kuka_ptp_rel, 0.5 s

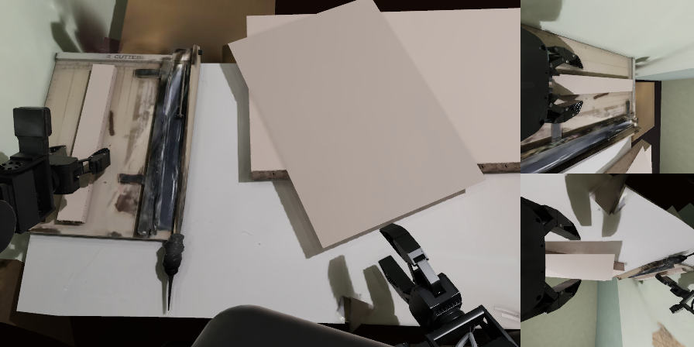R joints -2 -74 71 -134 44 40 -15, 316 -168 83, 79 45 -42, 38 20 91, 65. L joints 3 43 4 -104 50 54 10, 478 402 30, 64 -1 -77, -2 -100 0, 45. Camera 145 35 838, 35 2 -94, 5 -100 0

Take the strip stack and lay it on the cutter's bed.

R: PTP_REL {A1 -0.95, A2 2.75, A3 -0.06, A4 3.51, A5 -0.48, A6 -1.69, A7 0.00}
R: GRIP(28.4)
L: PTP_REL {A1 0.07, A2 -0.43, A3 0.27, A4 -0.05, A5 0.02, A6 0.02, A7 0.47}
L: GRIP(72.3)
